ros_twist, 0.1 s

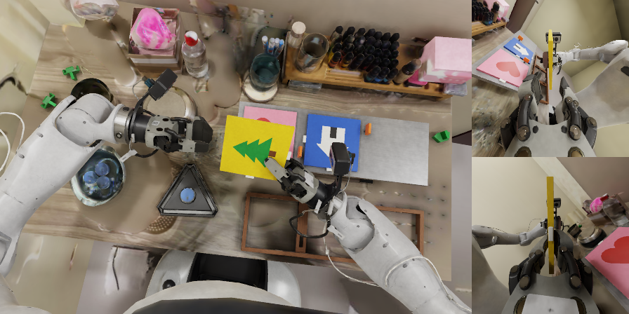R 345 -22 245, 36 86 35, 70 0 -71, 9. L 357 111 260, 0 -100 0, -70 0 71, 33. Camera 223 24 913, 17 3 -99, 18 -98 0

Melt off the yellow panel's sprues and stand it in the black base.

right_twist: {linear: {x: 0.000, y: 0.004, z: 0.001}, angular: {x: 0.00, y: 0.00, z: 0.00}}
right_gripper: {position: 0.000}
left_twist: {linear: {x: -0.002, y: -0.104, z: -0.001}, angular: {x: 0.00, y: 0.00, z: 0.00}}
left_gripper: {position: 0.034}
